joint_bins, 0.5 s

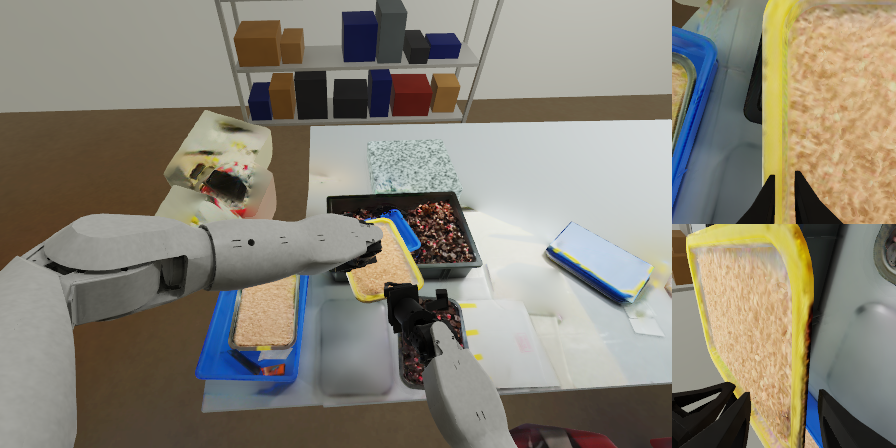R joints 8 -2 14 100 -92 -1 -36, 568 -66 170, 79 23 -57, -55 -13 -82, 42. L joints 72 23 -108 -77 140 2 -60, 661 35 175, 40 12 -91, 27 -96 -1, 12. Torso joints -176. Base. Camera 158 61 895, 66 1 -75, 0 -100 -1

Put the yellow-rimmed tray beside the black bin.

123 126 129 120 125 131 132 117 128 128 128 128 128 128 128 0 128 128 128 128
